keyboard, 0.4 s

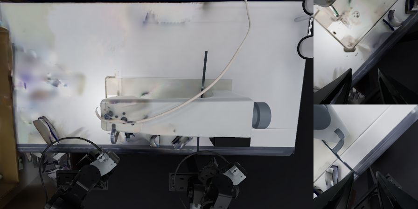R 200 745 -359, 29 91 29, 71 0 -70, 49. L -196 745 -326, 26 93 25, 69 0 -72, 55. Camera 857, -2 98 -19, 100 2 0

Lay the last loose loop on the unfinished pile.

-
